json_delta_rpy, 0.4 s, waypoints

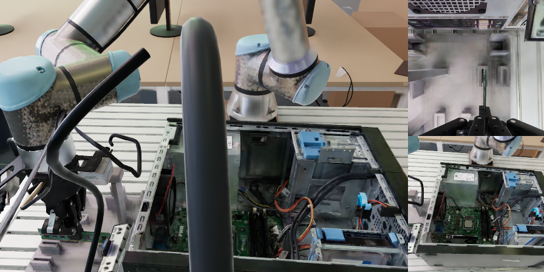R 509 -362 65, 0 0 -100, 100 -5 0, 3. Camera 916 -118 567, -82 -2 -57, -3 100 0

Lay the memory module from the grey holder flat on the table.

{"arm": {"position": {"x": -6.7, "y": 28.0, "z": 154.2}, "grip": 0.00}}
